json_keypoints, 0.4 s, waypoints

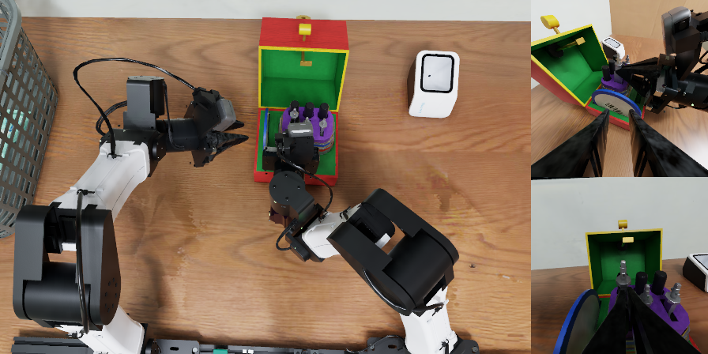R 420 -22 134, 100 -9 -2, -9 -100 -1, 5. L 394 81 151, 26 -87 -42, -96 -29 0, 26. Camera 27 26 893, 35 1 -94, 0 -100 -1
{"right": {"points": [300.1, -10.4, 136.8, 420.7, -9.1, 134.1, 418.4, -34.0, 133.8]}, "left": {"points": [361.8, 185.0, 201.0, 371.4, 73.9, 151.0, 415.7, 87.3, 151.1]}}

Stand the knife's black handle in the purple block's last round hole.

{"right": {"points": [298.9, -10.4, 123.1, 419.2, -12.1, 119.2, 417.3, -32.0, 119.2]}, "left": {"points": [361.8, 184.9, 201.0, 371.6, 73.9, 151.0, 415.5, 87.2, 151.0]}}
